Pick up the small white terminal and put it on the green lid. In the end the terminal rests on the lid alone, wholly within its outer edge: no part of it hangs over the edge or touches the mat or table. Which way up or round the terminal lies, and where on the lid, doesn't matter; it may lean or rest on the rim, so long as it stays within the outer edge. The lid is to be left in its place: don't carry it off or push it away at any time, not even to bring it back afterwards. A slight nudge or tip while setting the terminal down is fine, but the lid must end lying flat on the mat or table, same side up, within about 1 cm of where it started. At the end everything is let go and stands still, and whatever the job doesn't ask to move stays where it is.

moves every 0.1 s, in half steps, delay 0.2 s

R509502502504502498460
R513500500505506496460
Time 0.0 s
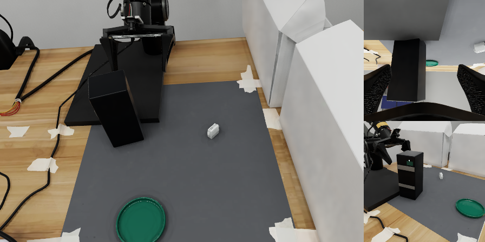C550 R469588360498570428600501498100

R523500500510510497460
R536498495516518495478
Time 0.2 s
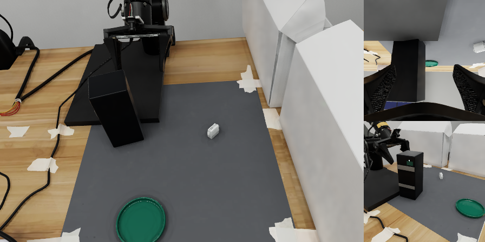C550 R470588360498570429600500497077

R549498492523526493491
R557498486526534492500
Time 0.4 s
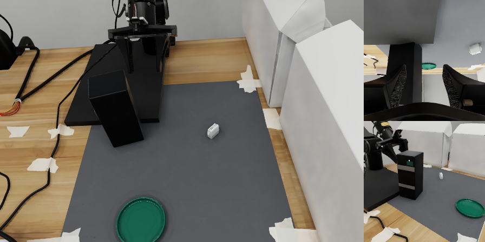C550 R472589361498573432600498496051

R560502481527536491500
R564508476530536490500
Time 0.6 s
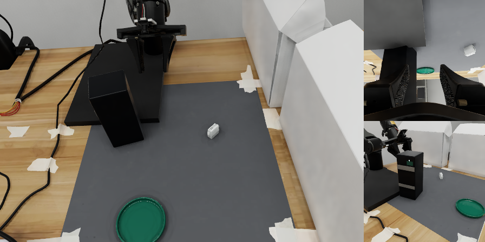C550 R477589360497578438599496489046

R565510472531534489500
R564516469533534487500
